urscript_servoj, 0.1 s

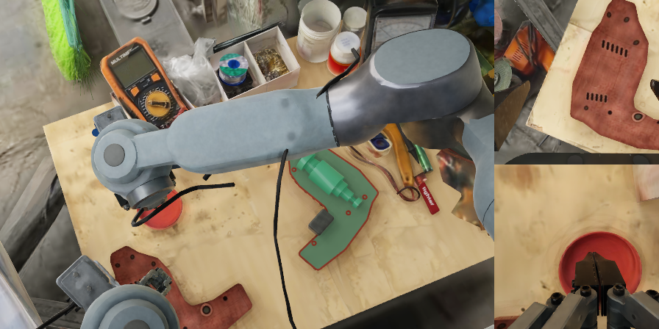R joints 5 86 -69 71 144 -19 68, 471 102 26, 15 1 -99, 10 -99 0, 2. L joints -2 -32 70 -135 -132 -18 -83, 295 190 120, 27 12 -96, 40 -92 0, 100. Camera 124 73 1014, 32 -14 -94, -39 -92 0
servoj([0.0835, 1.5076, -1.1978, 1.2450, 2.5180, -0.3366, 1.1852]) # right
rq_move(249) # right
servoj([-0.0318, -0.5618, 1.2213, -2.3521, -2.3114, -0.3085, -1.4436]) # left
rq_move(3) # left

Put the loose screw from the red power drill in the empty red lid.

servoj([0.0756, 1.5123, -1.2031, 1.2335, 2.5111, -0.3368, 1.1768]) # right
rq_move(252) # right
rq_move(1) # left
